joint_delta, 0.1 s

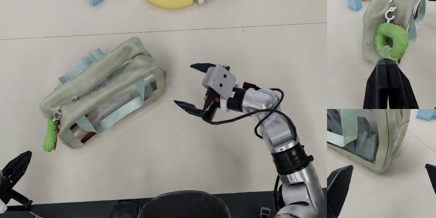R joints -34 -37 12 -5 28 35 45, 340 -45 100, 44 83 -35, 88 -48 -2, 83. L joints 17 40 58 -23 -30 42 -74, 203 280 144, 77 -52 -37, -54 -84 6, 0. Camera 79 24 926, 25 -2 -97, -7 -100 0

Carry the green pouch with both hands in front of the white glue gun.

R485565548632441367513500 L496372426534605370577500
